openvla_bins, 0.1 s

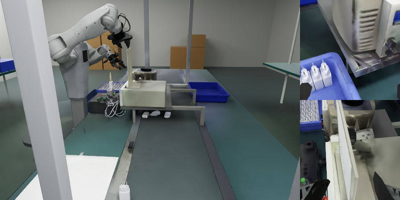R -157 -329 1304, 20 40 90, 97 6 -24, 46. L -256 -299 1957, 72 68 -16, -46 28 -84, 82. Camera 624, -1 -95 -32

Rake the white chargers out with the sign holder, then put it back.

130 131 134 128 121 127 78 128 128 128 128 128 128 255
